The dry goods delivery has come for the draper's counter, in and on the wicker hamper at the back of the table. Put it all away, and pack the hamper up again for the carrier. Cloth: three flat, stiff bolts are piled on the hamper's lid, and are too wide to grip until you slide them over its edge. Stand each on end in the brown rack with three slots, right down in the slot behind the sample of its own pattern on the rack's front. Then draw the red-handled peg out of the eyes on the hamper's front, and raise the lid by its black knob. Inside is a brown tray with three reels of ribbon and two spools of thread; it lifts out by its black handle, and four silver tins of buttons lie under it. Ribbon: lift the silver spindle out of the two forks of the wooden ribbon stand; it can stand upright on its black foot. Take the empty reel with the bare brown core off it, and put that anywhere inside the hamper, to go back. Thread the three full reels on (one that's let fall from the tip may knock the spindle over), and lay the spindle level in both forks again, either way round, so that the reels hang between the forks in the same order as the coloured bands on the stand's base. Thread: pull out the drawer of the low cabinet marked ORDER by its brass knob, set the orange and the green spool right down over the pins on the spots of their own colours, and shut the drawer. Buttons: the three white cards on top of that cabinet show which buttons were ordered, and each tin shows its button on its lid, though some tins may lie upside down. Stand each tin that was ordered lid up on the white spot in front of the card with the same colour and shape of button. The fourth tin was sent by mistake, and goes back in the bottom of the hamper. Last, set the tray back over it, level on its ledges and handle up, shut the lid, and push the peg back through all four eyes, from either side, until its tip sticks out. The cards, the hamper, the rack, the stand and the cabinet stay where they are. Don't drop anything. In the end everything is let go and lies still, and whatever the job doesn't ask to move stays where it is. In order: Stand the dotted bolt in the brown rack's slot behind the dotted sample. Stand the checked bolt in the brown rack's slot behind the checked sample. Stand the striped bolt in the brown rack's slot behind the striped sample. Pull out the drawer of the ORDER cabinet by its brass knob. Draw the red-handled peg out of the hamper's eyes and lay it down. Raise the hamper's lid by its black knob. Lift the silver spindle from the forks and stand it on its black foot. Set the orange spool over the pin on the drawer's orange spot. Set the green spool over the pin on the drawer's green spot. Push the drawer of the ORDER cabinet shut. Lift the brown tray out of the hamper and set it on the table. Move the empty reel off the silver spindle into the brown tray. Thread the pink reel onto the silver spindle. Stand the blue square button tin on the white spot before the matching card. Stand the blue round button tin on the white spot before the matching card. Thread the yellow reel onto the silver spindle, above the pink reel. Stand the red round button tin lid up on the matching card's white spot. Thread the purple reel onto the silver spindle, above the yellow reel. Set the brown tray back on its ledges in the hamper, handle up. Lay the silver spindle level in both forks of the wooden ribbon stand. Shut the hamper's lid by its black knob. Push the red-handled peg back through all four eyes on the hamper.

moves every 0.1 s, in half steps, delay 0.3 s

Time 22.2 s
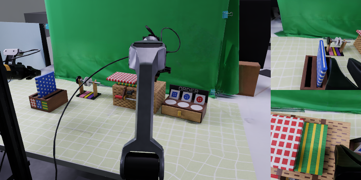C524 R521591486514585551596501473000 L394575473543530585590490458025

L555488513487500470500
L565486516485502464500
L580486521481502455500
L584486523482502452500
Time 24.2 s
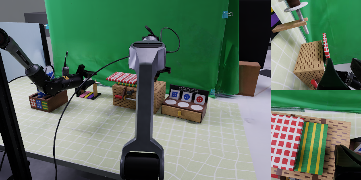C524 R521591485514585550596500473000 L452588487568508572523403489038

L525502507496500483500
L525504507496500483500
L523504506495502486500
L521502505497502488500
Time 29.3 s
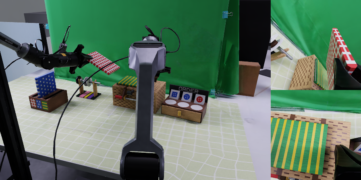C524 R521591485514585550596500473000 L445566496563517576546413481012

L439446486520498522490
L436454488523496523490
L428456487525496526490
L439460489523496523490
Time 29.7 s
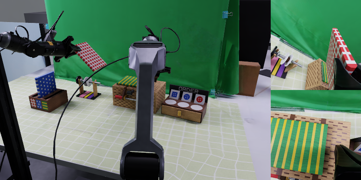C524 R521591485514585550596500473000 L433556494560522577563428471012

L432460486525496522490
L425462483527494522490
L442468482524496517490
L439468479528496520490
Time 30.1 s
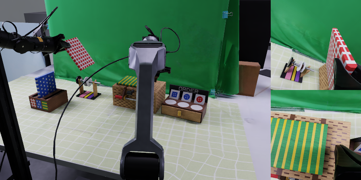C524 R521591485514585550596500473000 L422552493555522581574443465012

L433466476532496522490
L421466474537496526490
L417464475541496528490
L446466479531500517490
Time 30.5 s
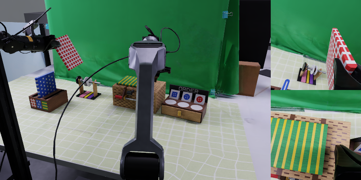C524 R521591485514585550596500473000 L411550491549521585583458463012

L448468477531502517490
L440468476532502519490
L453470477527502515490
L450472476529502517490
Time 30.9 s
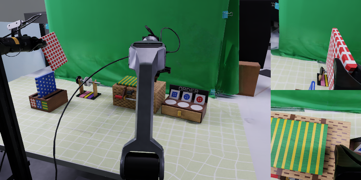C524 R521591485514585550596500473000 L397548489542514589589478461012

L444472475531502517490
L455474477526502514490
L482478481517504508490
L504482485510506500490
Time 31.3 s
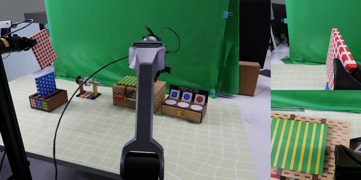C524 R521591485514585550596500473000 L387546487540507592592495461012

L509514489498506501490
L509546492488506503490
L508566494481504504490
L509580496477504506490
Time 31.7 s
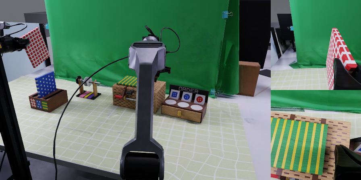C524 R521591485514585550596500473000 L381545486539503592592504461012

L506582498475502505490
L506576498477502506490
L508552497483502504490
L508542497487502502490
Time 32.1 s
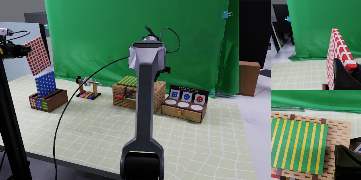C524 R521591485514585550596500473000 L382555486539513591591505460012

L506536498488502501490
L506536498490502500490
L506532498490502500490
L506526498492502498490
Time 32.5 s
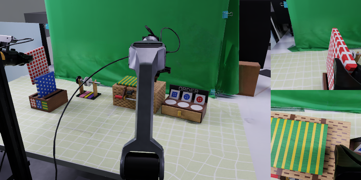C524 R521591485514585550596500473000 L382564486538523590591505460012

L505520497493500497490
L505520497493500497490
L506520498493500497490
L504518499492500496490
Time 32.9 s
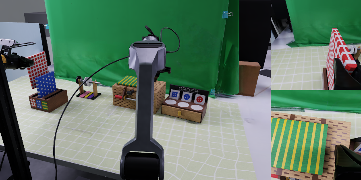C524 R521591485514585550596500473000 L382569486538528588591505459012

L504512499494500495490
L503506498495500493490
L505504497498500494490
L505502497498500494490
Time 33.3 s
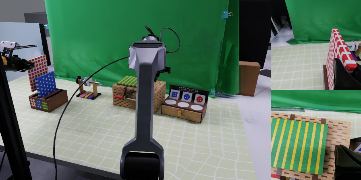C524 R521591485514585550596500473000 L382572486537531588591506459012

L505502497498502494490
L506500498498502494490
L506500498498500494490
L506498498
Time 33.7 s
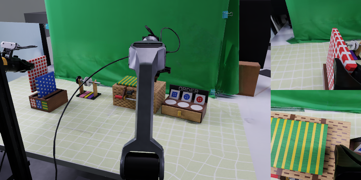C524 R521591485514585550596500473000 L382572486537531587591506459012

L504498499
L502496499
L502496499
hold
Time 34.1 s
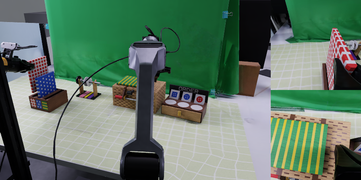C524 R521591485514585550596500473000 L382573485538532587591504459012

hold
hold
R501526502 L502502499
R502550503499496498500 L502508499503500498490
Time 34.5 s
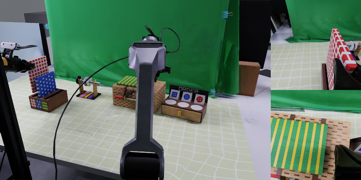C524 R521591485514585550596500473000 L382573485538531587591503459012

R501546502 L501514497
R501532502 L501520497504498499490
R500514500 L497516499
R501504502 L498508501
R500500500
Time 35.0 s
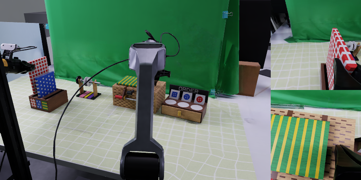C524 R521596485514586550596500473000 L383574485538530587591501459012

R500498500
R488498503 L501504502
R476496507 L498506501498500504490
R471496510 L498510501
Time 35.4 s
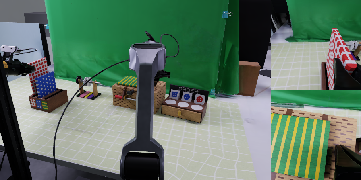C524 R521597486514586550596500474000 L383575485537529588592502460012

R466498511 L498512501
R471500510 L498516501
R474500508 L497518499
R472500509 L498518501
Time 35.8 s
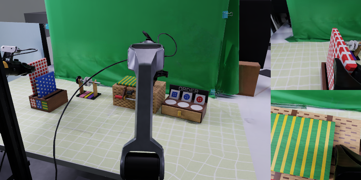C524 R518596487514585551597499475000 L383576485537530588592502460012

R468502510 L498520501
R465504509 L498514501
R465504509 L497508499
R464504508
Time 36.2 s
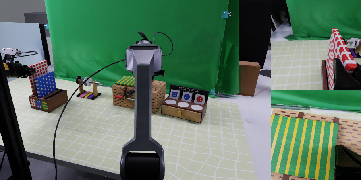C524 R515596489515585551597499474000 L383578485537531587592502460012

R467504508
R467504508 L498500501
R468504507
R475502505
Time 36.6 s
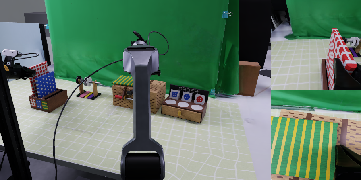C524 R510596491515585551597499474000 L383580485538531587592502460012

R476502504
R478502503
R476504504
R480504502
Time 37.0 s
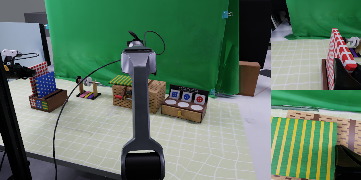C524 R507596492515585551597499474000 L383580485537531588592503460012

R488504501
R496506501499500503500
R497506499
R497504499
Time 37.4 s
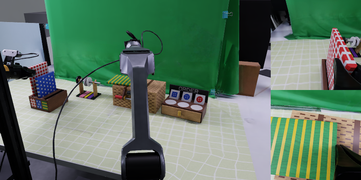C524 R504596493515585551597499474000 L383580485537531588592503460012

R496504501
R496504501
R496504501
R497504499
R497504499
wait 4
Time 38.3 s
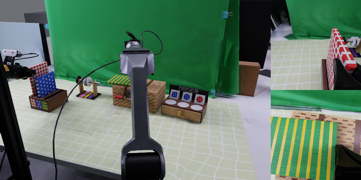C524 R504596493514585551597499474000 L383580485537531588592503460012

R519480492 L497518502
R539458486501502502500 L493534505
R545448484 L495538503
R558448460496506501514 L497540502
R562452443491508501510 L498540501
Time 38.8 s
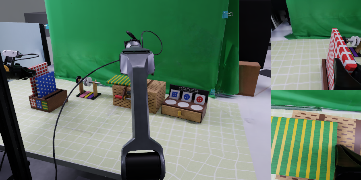C524 R504596493513585551597500474000 L382581485537531587592503460012

R558462436491508501507 L498538501
R562474431489510502512 L500522500
R564484427489510502512 L500508500
R566490426489510502507
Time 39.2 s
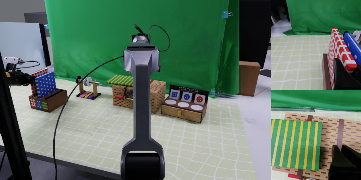C524 R511590488513587548596502472011 L382589486538532587591502460012

R566492423489510502513 L501498497500500500515
R564492424488510501512 L501498497500500500515
R563492423488510501506 L499498498500500500512
R545490442491508501500
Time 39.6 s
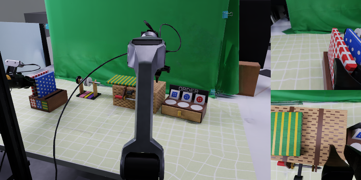C524 R521589477513590542594502466025 L382591486538532587591502459013

R547490441491508501500 L501498497
R551492436491508501500 L505500497
R560494425489510502500 L505500497
R545492442491506501500 L503502498
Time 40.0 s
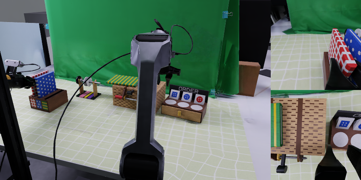C524 R529589467514592537592502461033 L382591486538531587592502460025

R541510447491506501500 L499486484
R540530448493506500500 L494472470
R544540448494508502500 L490468461494502502500
R540552463497506499500 L487474460492502503500
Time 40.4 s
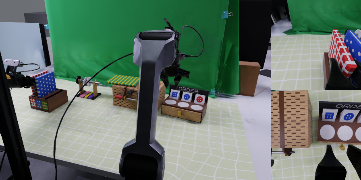C524 R537589458514594532590501457033 L381590486537530588592502460025

R529560475 L487476463492502503500
R522568482499502498500 L485474464492500503500
R516554489 L488482472492500503500
R513530494 L494464480492500503500
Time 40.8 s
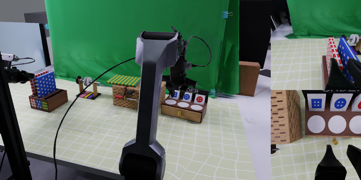C524 R542598450514595527588501453033 L380582481538528588591503459025

R509510496 L498442487
R511500498 L499442491
R509498496 L511444498493496497500
R508500494 L522442504492496491500
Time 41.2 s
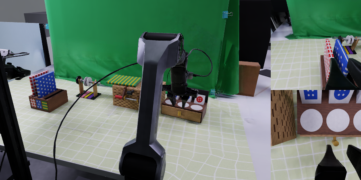C524 R543606449514595527588501453033 L380575477540530587591503458025

R507500495 L523446506492496488500
R503498498 L542470508488494479500
R500496500 L559494508482494471500
L549504508484492477500
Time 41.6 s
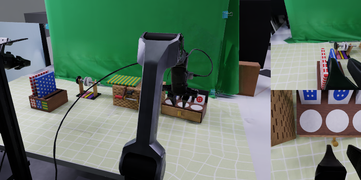C524 R544606449514595527588500453033 L383564476541530586590499457025

L547510512484490472500
L552516513482492471500
L568512511482498466500
L576512511482502464500
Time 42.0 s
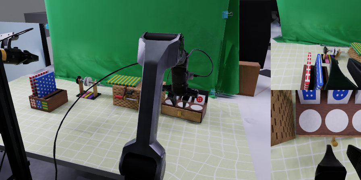C524 R544606449514595527588500453033 L393561476546529584589484457025

L581512512481502462500
L585508514481504462500
L563504510488502472500
L564510512485500471500
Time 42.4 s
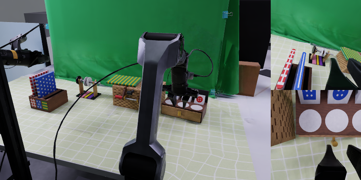C524 R544606449514595527588500453033 L404563477551527581584463460025

L571518515483500468500
L557518512486500476500
L558524514485498474505
L565534516484496472505
